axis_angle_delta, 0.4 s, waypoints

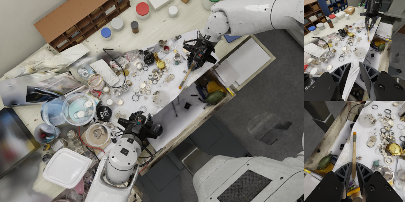R 349 -261 26, -18 47 -87, 93 37 1, 10. L 312 44 122, 30 -57 -77, -89 -47 0, 33. Camera 262 51 895, 9 -8 -99, -64 -77 0

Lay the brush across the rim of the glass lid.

right position: 0.3 2.7 5.2; rotation: -0.09 0.17 0.98 1.7; gripper: 0.0
left position: 0.0 0.0 0.0; rotation: -0.21 0.89 0.40 0.1; gripper: 3.4
